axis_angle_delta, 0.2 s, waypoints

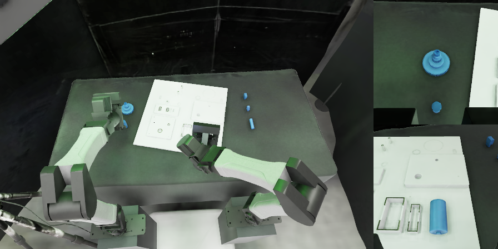R 264 -93 74, 80 -18 -57, -23 -97 -1, 44. L 387 250 90, 71 0 -70, 0 -100 0, 10. Camera -117 -12 889, 51 -2 -86, -7 -100 -2

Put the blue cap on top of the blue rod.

right position: 3.2 -1.0 -1.8; rotation: -0.27 -0.96 -0.06 8.9; gripper: 4.5
left position: 2.7 -0.2 -0.6; rotation: 0.54 0.59 -0.60 0.4; gripper: 0.3
